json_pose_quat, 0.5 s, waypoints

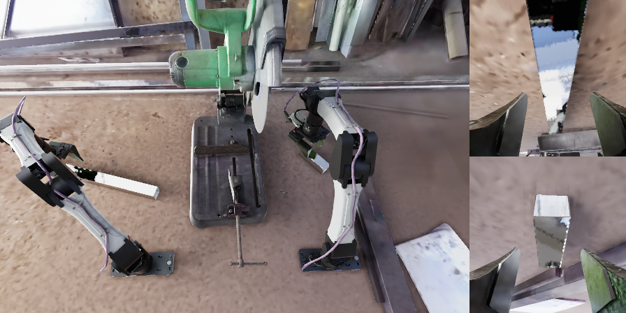R 397 -305 65, -4 0 -100, 64 -77 -2, 72. L 328 598 68, 0 -10 -99, 96 -27 3, 73. Camera -121 23 910, 50 -2 -86, -3 -100 1
{"right": {"position": [0.397, -0.305, 0.065], "rotation": [0.006, -0.941, -0.339, 0.018], "gripper": 0.072}, "left": {"position": [0.328, 0.598, 0.068], "rotation": [0.042, 0.795, 0.605, -0.029], "gripper": 0.073}}

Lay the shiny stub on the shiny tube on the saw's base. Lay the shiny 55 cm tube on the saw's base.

{"right": {"position": [0.394, -0.306, 0.020], "rotation": [0.002, -0.942, -0.336, 0.005], "gripper": 0.073}, "left": {"position": [0.328, 0.599, 0.017], "rotation": [0.045, 0.793, 0.605, -0.057]}}
